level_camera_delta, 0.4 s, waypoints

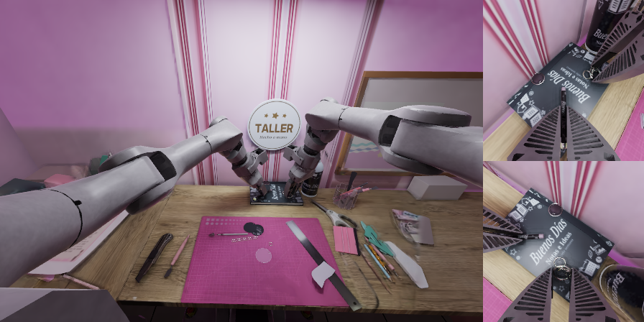R 210 547 657, -14 97 19, 83 1 56, 33. L 93 546 663, 40 86 30, 61 -1 -79, 7. Base. Camera 584, 0 51 86, 100 0 0

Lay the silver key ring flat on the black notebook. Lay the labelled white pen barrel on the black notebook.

R500500501500500500497 L498500502501500501496
